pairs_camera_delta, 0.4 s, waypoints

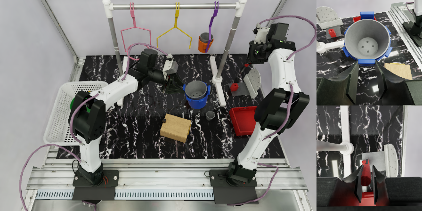R 445 -220 863, 1 -23 97, 100 -1 -1, 17. L 108 -78 770, 96 28 0, -24 84 -48, 30. Camera 850, -2 -51 -86

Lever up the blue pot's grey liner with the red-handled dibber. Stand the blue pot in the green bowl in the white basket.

R: position x=-4 y=+26 z=+30 rotation rx=-4.8 ry=-1.0 rz=-1.8 grip=-17 | L: position x=+0 y=+0 z=+0 rotation rx=+0.1 ry=-0.2 rz=-0.3 grip=-30
